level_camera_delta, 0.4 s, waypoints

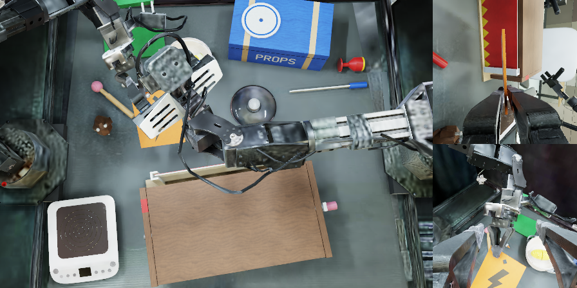R -119 607 258, -63 35 69, 74 -1 67, 63. L -160 769 266, 43 54 -72, 10 -82 -56, 3. Camera 949, -1 98 21, 100 1 0

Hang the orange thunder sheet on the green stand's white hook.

R499503500500500500501 L449483554535501504497
